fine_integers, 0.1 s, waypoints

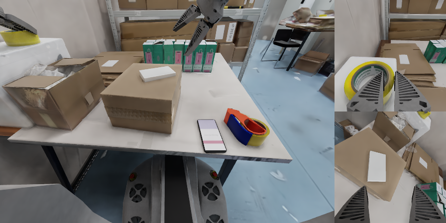R 343 -33 1046, 28 57 -77, 81 29 51, 119. L 430 601 1080, 84 -7 -55, -8 -100 0, 29. Base. Camera -233 27 1162, 78 0 -63, -1 -100 -2
34252,-3332,104611,-15201,-24675,-10331,11869,43030,60060,107995,27253,-1127,14778,2875,0,0,0

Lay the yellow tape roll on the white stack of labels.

34246,-3331,104648,-15244,-24659,-10280,11964,43042,59970,108121,27236,-1234,14822,0,22,80,1
